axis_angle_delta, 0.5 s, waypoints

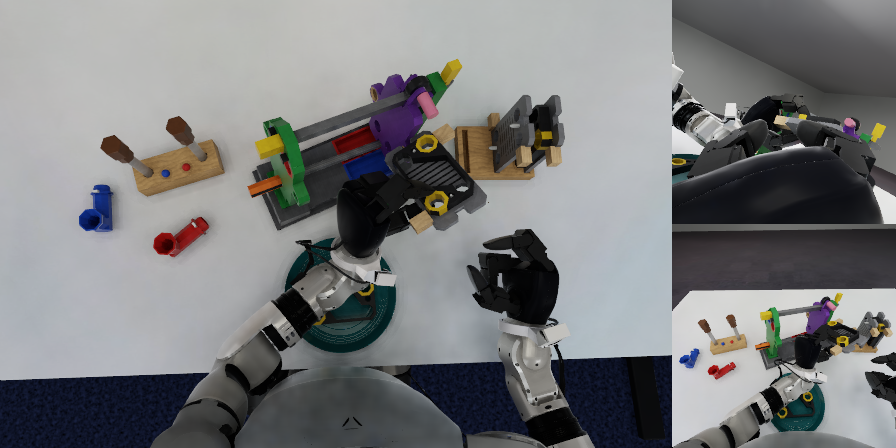R 216 -178 158, 41 85 33, 81 -51 30, 28, tips -13 63 125, -13 99 122, -48 41 56. L 298 -112 161, 41 -91 0, 35 16 92, 22, tips 8 61 123, 9 90 129, 47 35 55. Camera 155 15 692, 20 -1 -98, -3 -100 1

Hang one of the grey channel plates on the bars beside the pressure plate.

right position: -0.1 -2.0 -0.1; rotation: 0.58 0.09 0.81 10.3; gripper: 3.6; index: 0.0 0.0 0.0
left position: -3.5 1.8 1.8; rotation: 0.74 -0.26 -0.63 8.7; gripper: 0.3; thumb: 0.0 0.0 0.0; index: 0.0 0.1 0.0
